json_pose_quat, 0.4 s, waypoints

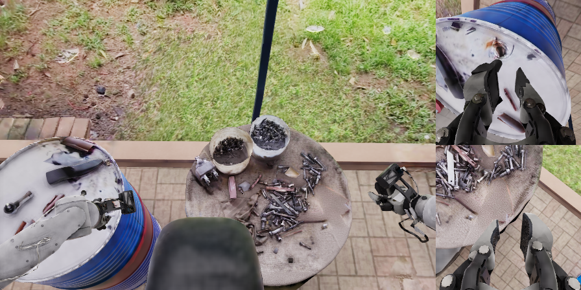R 398 -492 192, 54 45 -71, 64 -77 0, 27. L 345 343 98, 31 0 -95, -92 -25 -30, 15. Camera 64 -34 1136, 46 2 -89, 2 -100 -1
{"right": {"position": [0.398, -0.492, 0.192], "rotation": [0.129, -0.868, -0.318, -0.358], "gripper": 0.027}, "left": {"position": [0.345, 0.343, 0.098], "rotation": [0.099, -0.781, 0.603, -0.124], "gripper": 0.015}}

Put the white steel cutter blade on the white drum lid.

{"right": {"gripper": 0.028}, "left": {"position": [0.359, 0.173, 0.112], "rotation": [0.055, -0.655, 0.734, -0.169]}}
